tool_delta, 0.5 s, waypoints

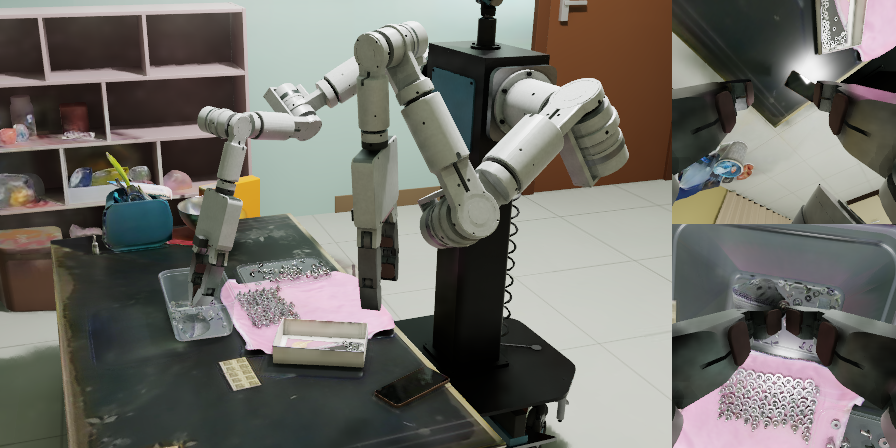R -341 855 1764, -25 94 -23, -46 10 88, 14. L 83 626 1356, 5 100 5, 36 -7 93, 102. Camera 887, 0 34 94, 100 0 0

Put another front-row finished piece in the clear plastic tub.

R499500507500500500501 L500503502500500500500
